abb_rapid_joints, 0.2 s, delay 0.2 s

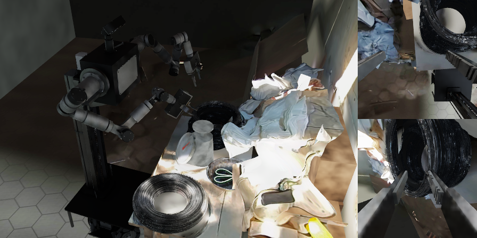R joints 137 -118 -133 -69 9 71 98, 397 198 243, 52 55 -65, -44 -48 -76, 31. L joints -110 -55 92 -147 -53 134 -44, 331 481 295, 30 1 -95, 1 -100 -1, 92. Camera 913 -1474 1389, -28 78 -56, 94 34 0
T_ROB_R: MoveAbsJ [136.6,-118.3,-132.6,-69.3,9.3,70.7,98.4], vmax, fine, tool0;
T_ROB_R: g_MoveTo 31.2;
T_ROB_L: MoveAbsJ [-109.8,-54.7,92.4,-146.6,-52.6,133.9,-43.6], vmax, fine, tool0;
T_ROB_L: g_MoveTo 92.0;

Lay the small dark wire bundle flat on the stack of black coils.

T_ROB_R: MoveAbsJ [134.5,-116.6,-131.6,-74.0,11.0,71.7,95.5], vmax, fine, tool0;
T_ROB_R: g_MoveTo 30.6;
